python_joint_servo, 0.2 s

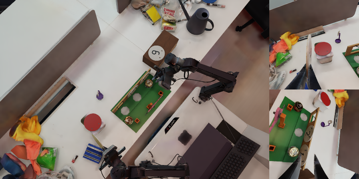R joints 23 76 82 -56 -27 -86, 297 -107 263, 34 62 -71, 78 24 58, 25. L joints 41 41 45 -30 41 34, 261 377 264, 93 -5 -36, -15 -96 -25, 4. Camera 152 249 1498, 16 -18 -97, -76 -65 0
right.servo_j([0.393, 1.333, 1.428, -0.974, -0.465, -1.509])
right.gripper.move(0.025)
left.servo_j([0.723, 0.720, 0.783, -0.524, 0.716, 0.596])
left.gripper.move(0.004)

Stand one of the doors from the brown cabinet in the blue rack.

left.servo_j([0.801, 0.749, 0.754, -0.509, 0.716, 0.557])
left.gripper.move(0.000)
